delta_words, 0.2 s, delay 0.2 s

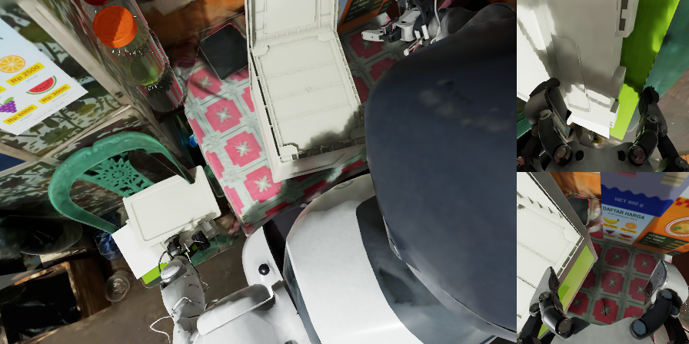R 296 672 515, -56 58 59, 73 0 69, 120. L -307 1235 -66, -22 92 34, 49 40 -77, 98. Camera 1072, 0 98 19, 100 0 0

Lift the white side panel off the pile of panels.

L right 4 down 1 away 2 tipaway 1 close 10
